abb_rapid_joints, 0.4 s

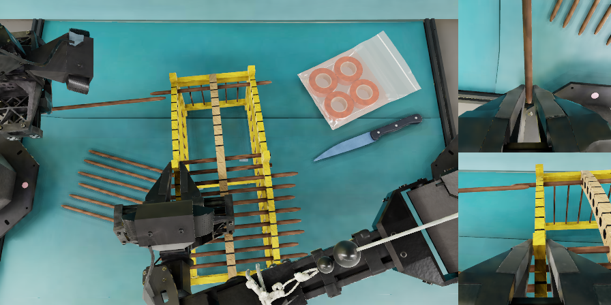R joints 22 50 -39 -69 100 106, -4 85 190, 95 11 -31, 10 -99 -3, 9. L joints 33 -28 46 1 73 27, 107 299 158, 1 1 -100, -99 -11 -1, 4. Camera -135 6 694, 29 1 -96, 0 -100 -1
T_ROB_R: MoveAbsJ [21.6,49.8,-39.1,-69.1,99.6,106.2], vmax, fine, tool0;
T_ROB_R: g_MoveTo 9.2;
T_ROB_L: MoveAbsJ [33.0,-28.2,45.7,0.6,72.6,26.9], vmax, fine, tool0;
T_ROB_L: g_MoveTo 4.3;

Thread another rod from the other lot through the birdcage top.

T_ROB_R: MoveAbsJ [21.5,50.9,-39.5,-68.1,99.7,105.6], vmax, fine, tool0;
T_ROB_R: g_MoveTo 0.0;
T_ROB_L: MoveAbsJ [31.7,-26.3,44.3,0.6,72.1,26.0], vmax, fine, tool0;
T_ROB_L: g_MoveTo 0.0;
